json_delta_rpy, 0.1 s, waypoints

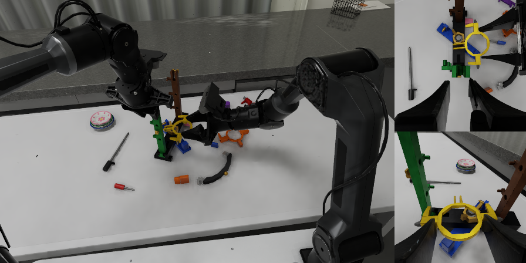R 364 -39 84, 31 86 -41, 95 -31 6, 54. L 311 49 190, 35 -15 -93, -39 -92 0, 24. Camera -172 -31 582, 72 -4 -70, -9 -99 -4

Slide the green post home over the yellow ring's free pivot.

{"right": {"position": {"x": 11.7, "y": 2.1, "z": 11.6}, "rotation": {"roll": 5.1, "pitch": 2.8, "yaw": -4.6}, "grip": 0.13}, "left": {"position": {"x": -0.2, "y": 0.3, "z": 0.2}, "rotation": {"roll": -0.2, "pitch": 0.0, "yaw": 0.1}, "grip": 0.25}}
